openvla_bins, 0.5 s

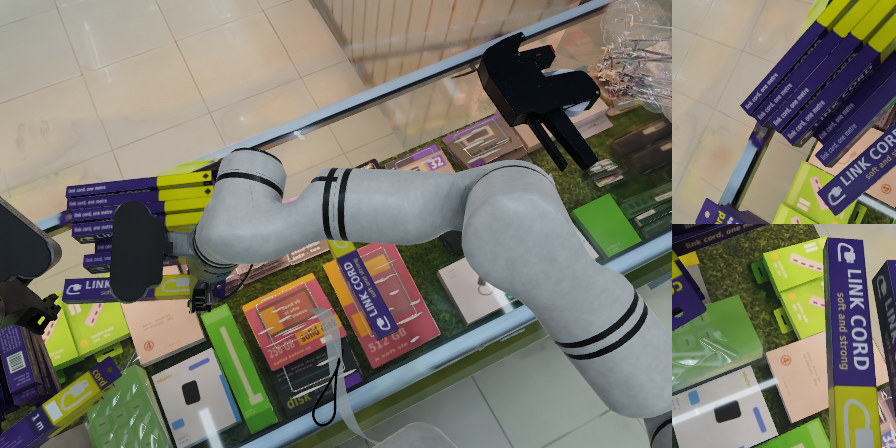R -188 84 753, -34 32 88, -8 -95 31, 39. L -340 77 636, -15 0 99, 75 66 11, 30. Camera 743, 0 -41 -91

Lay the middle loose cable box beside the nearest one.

128 129 129 127 127 126 0 128 128 128 128 128 128 118
